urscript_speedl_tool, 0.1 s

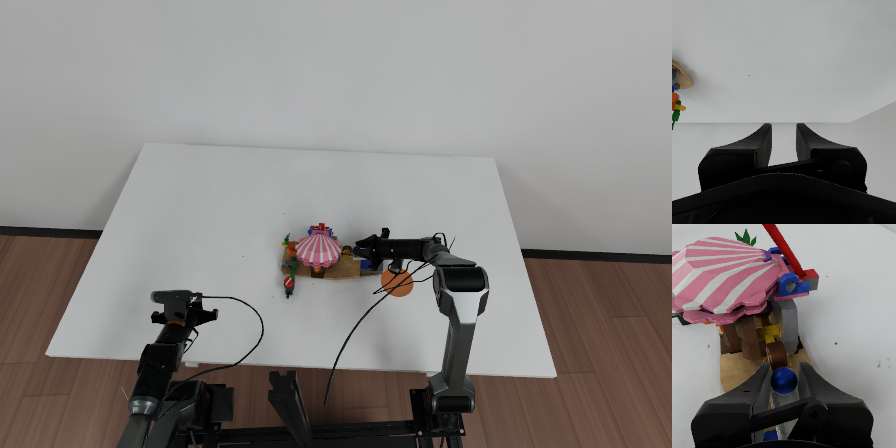R 94 960 578, -82 49 30, 34 1 94, 22. L -333 878 374, -7 59 80, -100 -2 -7, 20. Camera 1053, 2 82 57, 100 -3 0

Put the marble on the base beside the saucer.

speedl(in_tool([0.000, 0.000, 0.000, 0.00, 0.00, 0.00]), a=5) # right
rq_move(205) # right
speedl(in_tool([0.000, 0.000, 0.000, 0.00, 0.00, 0.00]), a=5) # left
rq_move(202) # left
